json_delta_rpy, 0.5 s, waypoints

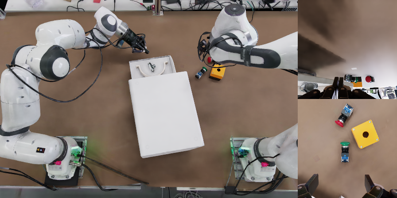R 466 -261 202, 0 0 -100, -70 -71 0, 84. L 589 69 102, -33 -72 -61, 91 -41 0, 1. Camera -43 38 1056, 32 2 -95, 0 -100 -2

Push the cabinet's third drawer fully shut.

{"right": {"position": {"x": -0.2, "y": -0.1, "z": 0.1}, "rotation": {"roll": -0.1, "pitch": 0.0, "yaw": -0.1}}, "left": {"position": {"x": -71.7, "y": -20.1, "z": -9.3}, "rotation": {"roll": -4.8, "pitch": 1.9, "yaw": -12.5}, "grip": 0.00}}
